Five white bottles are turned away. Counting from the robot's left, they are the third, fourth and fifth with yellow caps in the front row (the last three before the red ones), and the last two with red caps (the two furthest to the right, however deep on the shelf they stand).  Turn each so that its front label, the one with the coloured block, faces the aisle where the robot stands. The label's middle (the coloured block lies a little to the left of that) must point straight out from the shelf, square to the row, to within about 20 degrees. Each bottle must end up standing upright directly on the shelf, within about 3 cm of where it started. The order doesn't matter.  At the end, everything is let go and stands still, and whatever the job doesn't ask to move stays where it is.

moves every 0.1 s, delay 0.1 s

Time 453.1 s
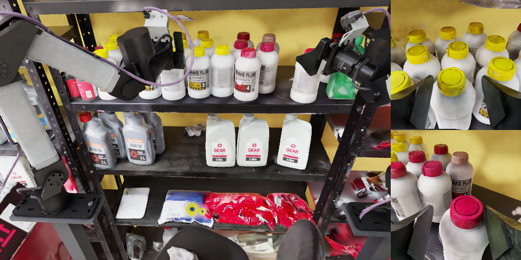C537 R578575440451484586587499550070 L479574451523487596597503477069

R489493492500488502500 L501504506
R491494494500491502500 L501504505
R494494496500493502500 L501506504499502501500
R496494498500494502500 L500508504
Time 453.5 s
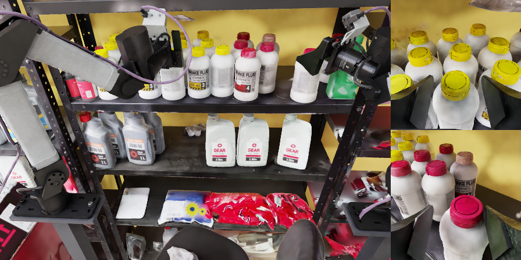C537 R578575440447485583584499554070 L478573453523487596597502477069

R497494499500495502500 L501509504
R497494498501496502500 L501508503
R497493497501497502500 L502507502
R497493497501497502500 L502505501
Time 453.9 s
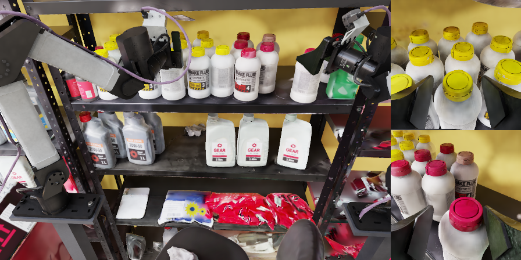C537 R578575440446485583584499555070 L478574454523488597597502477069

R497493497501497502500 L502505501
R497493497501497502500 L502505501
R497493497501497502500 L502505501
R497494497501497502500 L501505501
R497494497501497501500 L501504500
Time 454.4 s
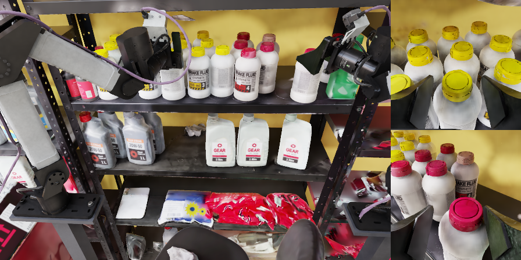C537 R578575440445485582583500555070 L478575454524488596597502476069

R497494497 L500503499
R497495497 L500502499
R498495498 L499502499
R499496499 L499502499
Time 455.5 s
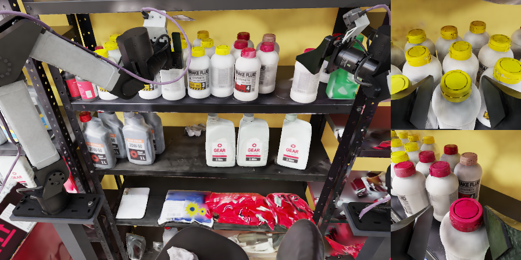C537 R577574440443485581582501557070 L479575454525488596597503475069

R501497500
R500497500
R500497500
R501497500
R501497500
R501498500
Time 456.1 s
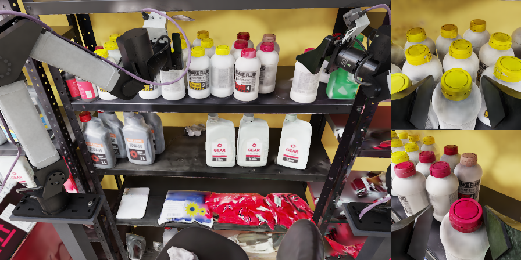C537 R577574439443485581582501557070 L479576454525489596597503475069

hold
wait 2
R504499502501501500494
R509499503501501500494
R508499503500501500462 L500500500500499500461
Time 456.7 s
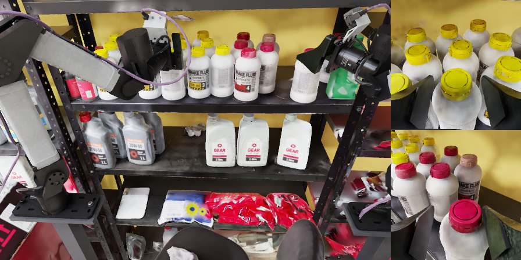C537 R578574440444484581582500557065 L479576454525489596597503475069

R505500502500500500465 L500500500500499500461
R500501500500499500479 L500499500500499500477
R500501500500499500483 L500500500500499500484
R500502500500499500483 L500500500500499500484
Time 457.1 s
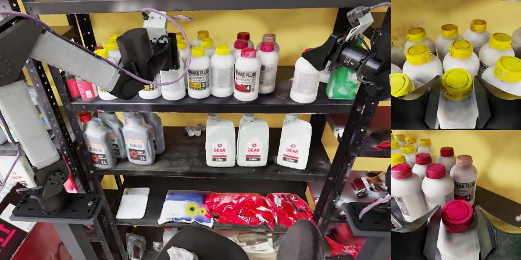C537 R579573440444484582583500556047 L479576454525488596597503475047

R500502500500499500483 L500500500500500500484
R500496500502499500490 L500494499502500499490
R500491500504499501490 L500488499503500497490
R501480503507504501490 L498477495505497494490
R502468505510510502490 L496466492507493492490
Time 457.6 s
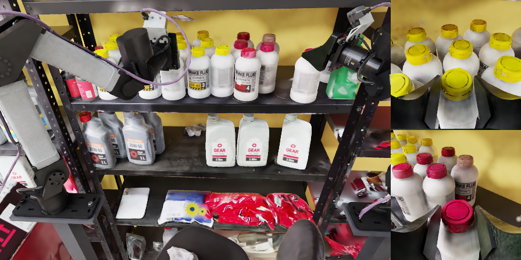C537 R579573440444484581582500557047 L478576454525488596597503476047

R504456505512517504490 L493457488507486490490
R507445505515523505490 L493449484508482488490
R512441503516528506490 L494448484508478488490
R519438503518533506490 L494448487508475487490
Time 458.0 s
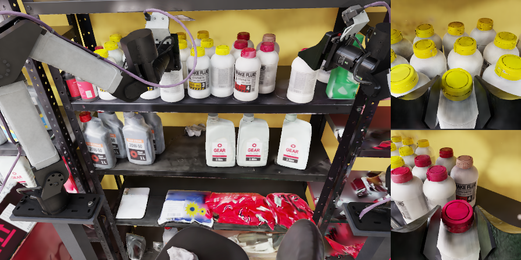C537 R576572440452484586587502549047 L478576450511490599599504489047

R522441502517537507490 L494449490508475487490
R522445501516538508490 L495451492509476486490
R522449500514538509490 L496455495509480485490
R523451499513537510490 L499459497509484485490
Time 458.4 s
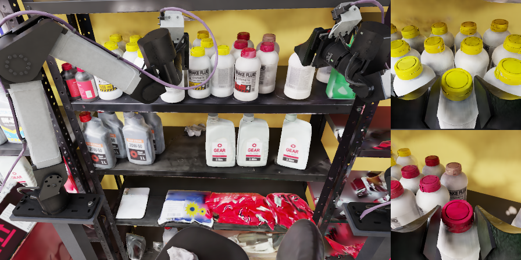C537 R574569440474483595596501526047 L479574448488488599599507513047

R523454500512537510490 L501474498507490489490
R520461500510537510490 L504486499505494492490
R517466499509536510490 L504493499503498496490
R516467495510534510490 L505497499501500499490
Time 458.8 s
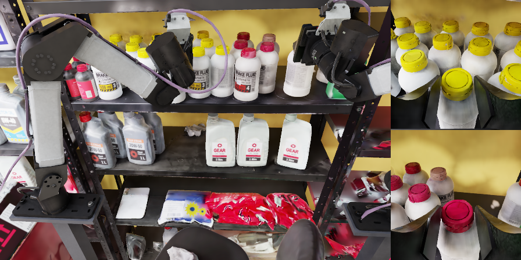C537 R574568441501484599600500499047 L478576448475488596597504525047

R516467493510534510490 L505496500501502500520
R516468491510533510490 L504494500501503501520
R512471491509530510490 L503495499501505501526
R509475491508527509490 L503496498501506502511
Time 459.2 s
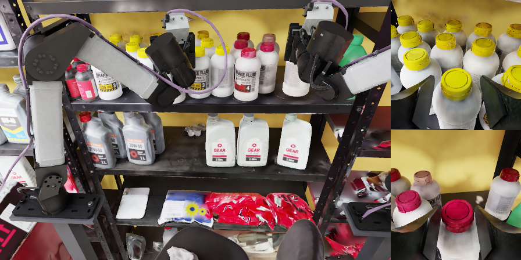C537 R573566441527482594596500472047 L478576448474488596597502526069

R506481492507523508490 L503496498501509502506
R504486493507519507490 L504495499501512502500
R501501495503513504490 L504491499501514501500
R498513497500508502490 L504488499501515501500
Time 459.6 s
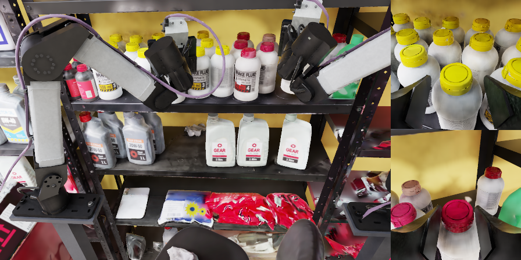C537 R573566441546480587589503454047 L478577448481488597598503520075

R499518497497505499490 L503490500500515501500
R498519498495503497490 L502493501500515502500
R498510497497501497519 L503495501500515502500
R498503496498499498519 L504496501500515502500
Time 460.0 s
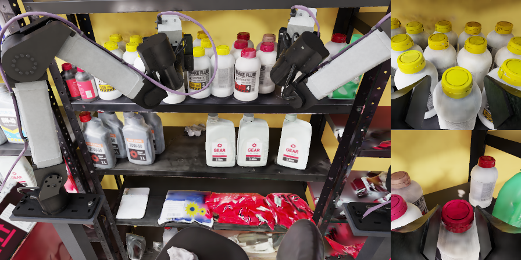C537 R574572440551484584585501448050 L478576448491487599600502509075

R495503496499494497526 L505495500500515502500
R493508496497491495511 L504495499500515502500
R492511497497484493506 L504494499500515502500
R490517500495479491500 L504494498499515501500
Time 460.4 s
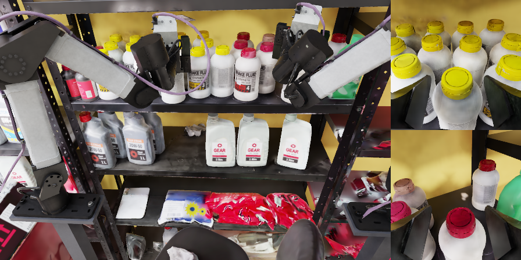C537 R574568440547480586588508453075 L478576448502487599600503498075

R490520501494475490500 L505495497499516501500
R490521503494473490500 L505495496499516501500
R491525502494473490500 L504496496499515501500
R489528501493472491500 L505496496500515501500
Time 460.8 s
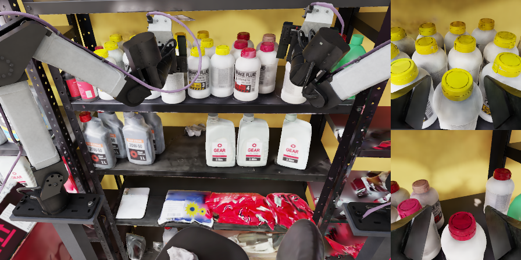C537 R574565439525474593597507475075 L478576449514488598599503487075

R486530500493471491500 L504497496500515501500
R486529499493471492500 L504496495500515500500
R486529497493471492500 L504495495500515500500
R486530495493471493500 L505493494500515499500
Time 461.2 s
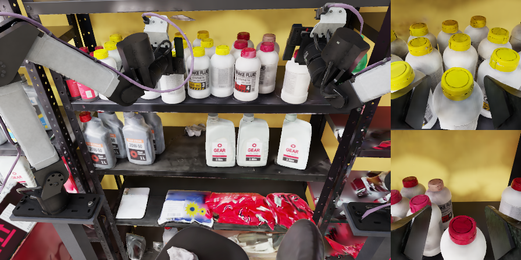C537 R573564439500471596600504501075 L479577449524488596597503476075

R486530494493471493500 L504494494500515500500
R487530493494471494500 L504495493499515500500
R487529492494471495500 L504496493499515500500
R487529491494471496500 L504496492500516500500
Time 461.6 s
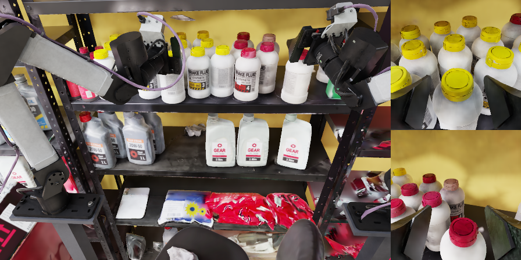C537 R572565439475469592597500526075 L479576449534488593594503466075

R487526490495471496500 L504496492500516500500
R488523489496471497500 L504496491500515499500
R490521490497472498500 L505494491500515499500
R490523491496472499500 L504494491500515499500
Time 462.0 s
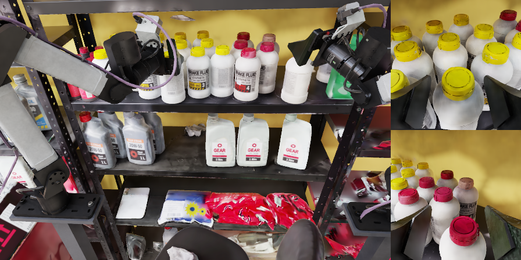C537 R571565438452468582587497550075 L479577449545489589589503455075

R491522493496472499500 L503494491500515499494
R492515493497473500500 L503494490500515499494
R495509496498477500500 L503494490500514499494
R497506498499481501500 L502494491500512499500
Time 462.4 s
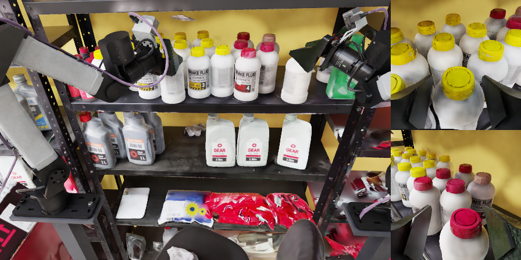C537 R571569438433470568572498570075 L480578449554489584584502446069

R498509498498487501500 L501494491500509499500
R501513501496493501500 L500494493500507499500
R503514503495498501500 L500493494500505499500
R506515507495501501500 L498493496500503499500
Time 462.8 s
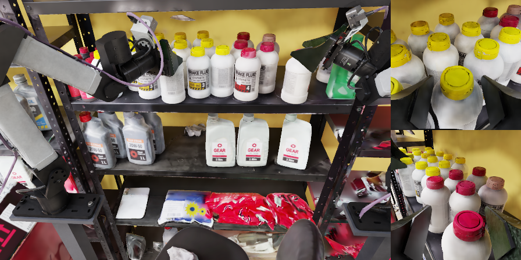C537 R570568436425469558563496578075 L480578449558489581581502442068

R506517509494502501500 L498493497
R506517509493503501500 L498493496
R505515508493503501500 L499493496
R505515508493503501500 L499493496
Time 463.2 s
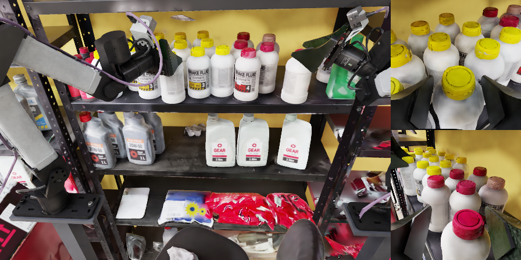C537 R571569437425469558562495578075 L480578449558489581581502442068

R505515508493503501500 L499492496
R505515508493503501500 L499492496
R504514508493503501500 L499492496
R503512506494503501500 L499492497
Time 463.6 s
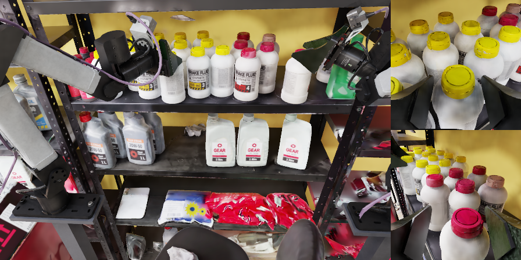C537 R571570437425470559562497578075 L480577449559490580581502441068

R503509505495503501500 L500495498
R503507504497503501500
R502505503498502501500
R502504502
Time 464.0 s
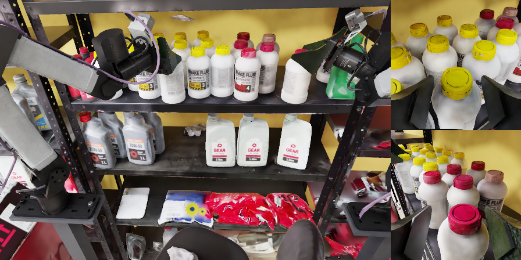C537 R572572438426471561564500577075 L479576448560489580580501440068

R501502500
hold
hold
hold
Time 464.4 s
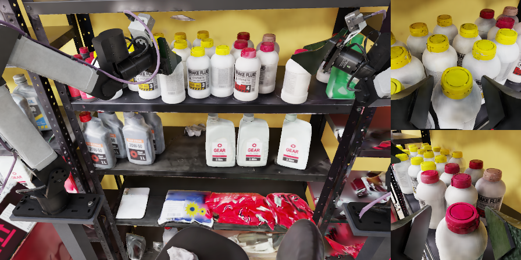C537 R572572439427471562564500577075 L479577448560489580580501440068

R500501498
hold
hold
hold
hold
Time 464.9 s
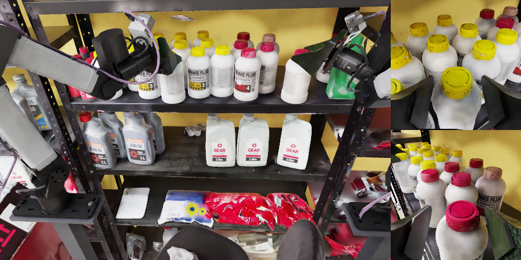C537 R572573439427472562564501577075 L479576448560489580580501440068

hold
R499499499500500500460 L500499500501500500462
R499498499501500500460 L500499500501500500462
R499498499501500500470 L500499501501500500477
R498499498500499500483 L500499500501500500484
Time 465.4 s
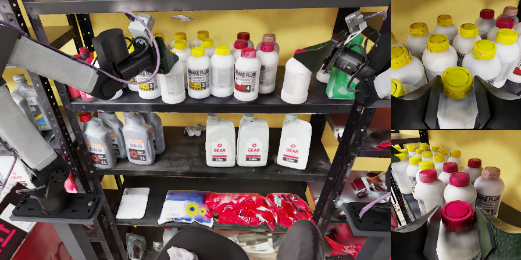C537 R572573439427472563565501576047 L479576448560489580580501440047

R498499498500499500483 L500499500501500500484
R498499498500499500483 L500499500501500500484
R499494499502499500490 L500492500503500498490
R500490500503499500490 L499485500505500496490
R501489501504499500490 L498472501507495494490
R502487501504499500490 L496459501509491492490
R502487501504499500490 L493447502511484489490
R501487501504499500490 L490436503512479487490
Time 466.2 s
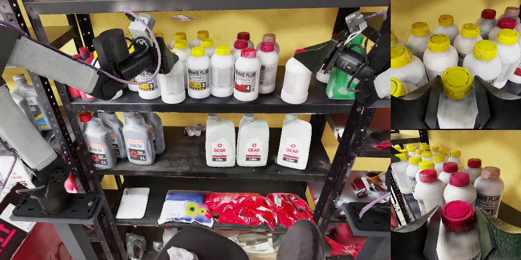C537 R573573439428472563565502576047 L479576448556490582583501444047

R501487501504499500490 L489435504512475486490
R501487501505499500490 L486434506512471484490
R500487501505499500490 L487438506511469484490
R500487501505499500490 L489447507510469485490
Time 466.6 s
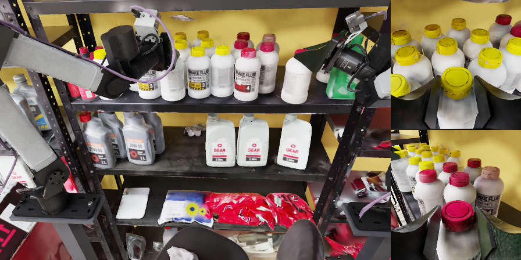C537 R573573439428472563565502576047 L479572448537489592593502463047

R500487501505499500490 L490456505508469486490
R500487501505499500490 L489461502508469487490
R500488501505500500490 L489461500508470486490
R501488502505501500490 L489461498508471486490
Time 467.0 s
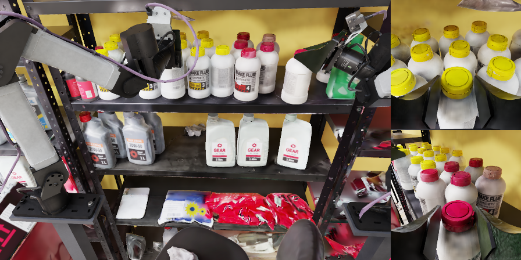C537 R572573439426472561563502577047 L479572449512489599599505489047

R502488503505502500490 L491462498508473486490
R502489503505502500490 L493466497507475487490
R502491502504502500490 L497472497507480488490
R502494501503502500490 L500478497507484489490
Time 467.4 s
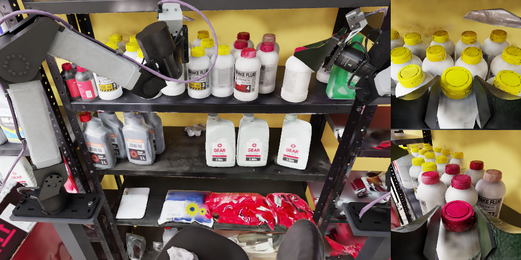C537 R572571439426471560563500578047 L479569449486486598599503514047

R502499501501502500490 L503493498504490492490
R501503501499502500490 L506506499502494496490
R501503501 L506512499500497499490
R501503501 L507513500499499502490
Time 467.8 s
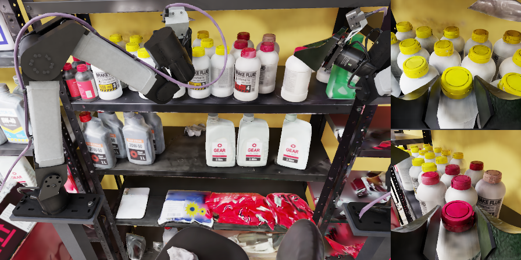C537 R572571439426471560563500578047 L478574449474488596596503526047

R501503501 L506502499501501501520
R501503501 L504492498502503499520
R501503501 L506494498502507500526
R501502500 L508499498501511503511
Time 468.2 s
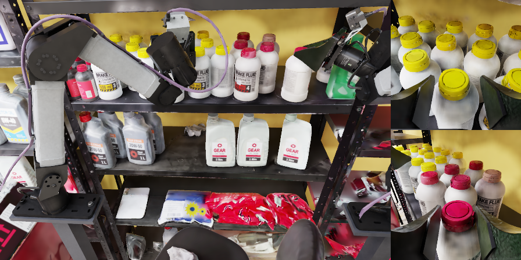C537 R572572440426472561564501577047 L478575449473488596596502527069

R501502500 L510502498501518503506
R500502499 L511508500500523505500
R500501498 L512511501499527506500
R500501498 L511511502498529506500
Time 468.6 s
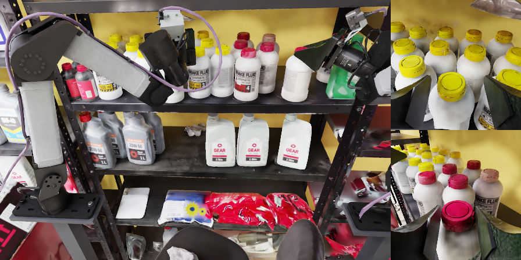C537 R573572440427472562565501576047 L479572448489484598599498511075

R500502498 L511513501498530506500
R499501498 L513514498498531506500
R499501498 L516516496497531506500
L516518495497532506500
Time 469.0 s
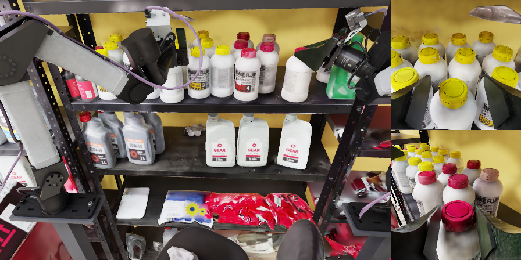C537 R573572440427472562565501576047 L479571449514482597599499485075

L515517493497532506500
L514517492497532505500
L515517490497532504492
L515518488497532504492
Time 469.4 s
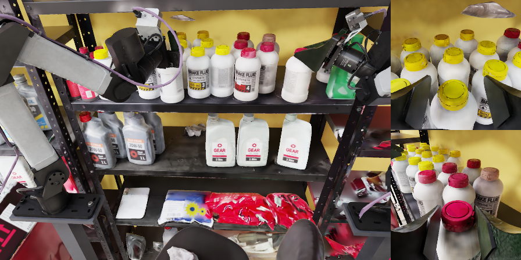C537 R573572440427472562565501576047 L479571450539481590592501460073

L511519489497528504493
L507518490496524503500
L506516491496517503500
L504514493496511502500
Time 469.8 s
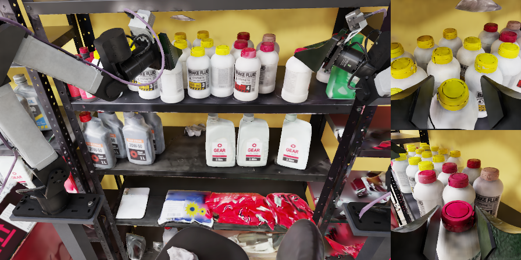C537 R573572440427472562565501576047 L480572450557481580582502442066

L501515495496506503500
L496515498496503503500
L495515499496501502500
L496515499495501502500
